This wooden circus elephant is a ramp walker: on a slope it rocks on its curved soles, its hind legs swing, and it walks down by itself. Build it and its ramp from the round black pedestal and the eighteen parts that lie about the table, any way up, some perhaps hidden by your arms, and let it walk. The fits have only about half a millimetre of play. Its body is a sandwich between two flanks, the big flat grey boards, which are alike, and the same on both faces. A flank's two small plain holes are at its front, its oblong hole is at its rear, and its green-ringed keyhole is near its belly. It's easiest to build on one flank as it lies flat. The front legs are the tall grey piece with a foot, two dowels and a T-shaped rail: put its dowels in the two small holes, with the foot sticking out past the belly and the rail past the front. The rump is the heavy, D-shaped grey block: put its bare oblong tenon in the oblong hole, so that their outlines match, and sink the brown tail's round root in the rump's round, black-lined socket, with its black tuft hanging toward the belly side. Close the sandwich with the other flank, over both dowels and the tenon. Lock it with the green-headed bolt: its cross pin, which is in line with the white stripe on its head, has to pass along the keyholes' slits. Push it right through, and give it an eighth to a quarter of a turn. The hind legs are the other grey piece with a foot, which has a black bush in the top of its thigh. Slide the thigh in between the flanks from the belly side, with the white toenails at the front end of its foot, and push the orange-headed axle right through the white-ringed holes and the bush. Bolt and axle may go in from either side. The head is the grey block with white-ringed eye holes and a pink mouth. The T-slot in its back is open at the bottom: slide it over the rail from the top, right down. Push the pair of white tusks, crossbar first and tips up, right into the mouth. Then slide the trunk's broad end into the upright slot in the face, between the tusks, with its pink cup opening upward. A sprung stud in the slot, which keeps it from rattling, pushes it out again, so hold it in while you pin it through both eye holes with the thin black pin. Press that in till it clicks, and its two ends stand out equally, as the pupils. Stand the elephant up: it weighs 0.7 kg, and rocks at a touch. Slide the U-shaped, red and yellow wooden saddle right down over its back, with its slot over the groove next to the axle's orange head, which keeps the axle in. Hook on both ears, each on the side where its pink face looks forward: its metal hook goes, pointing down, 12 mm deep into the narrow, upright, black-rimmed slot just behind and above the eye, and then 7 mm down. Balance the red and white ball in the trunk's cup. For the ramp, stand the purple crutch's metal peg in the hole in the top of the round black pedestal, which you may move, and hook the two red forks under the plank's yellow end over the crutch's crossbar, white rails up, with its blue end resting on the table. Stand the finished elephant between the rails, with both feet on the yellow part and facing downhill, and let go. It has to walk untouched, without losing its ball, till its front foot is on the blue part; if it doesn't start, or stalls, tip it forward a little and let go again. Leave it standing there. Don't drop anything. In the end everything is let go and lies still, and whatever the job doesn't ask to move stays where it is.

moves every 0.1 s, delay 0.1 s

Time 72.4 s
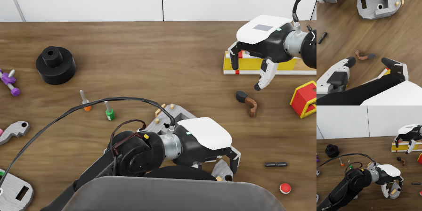C558 R535687383479596484438500578055e590657313 L515702332529587461581499559069e433687300

L485494542501495500490
L487493539501496499490
L488493534502496499490
L490494529502497499490
L494495517
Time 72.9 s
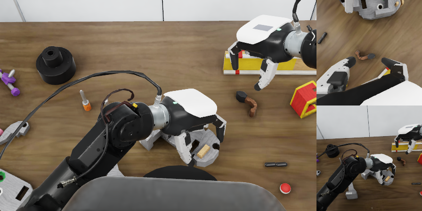C558 R535687383479596484438500578055e590657313 L510701349532588464577499564069e431682307

L495497514
L495498513500499499490
L494499514
L494498513e493493506
L495498511501499499490e493493505
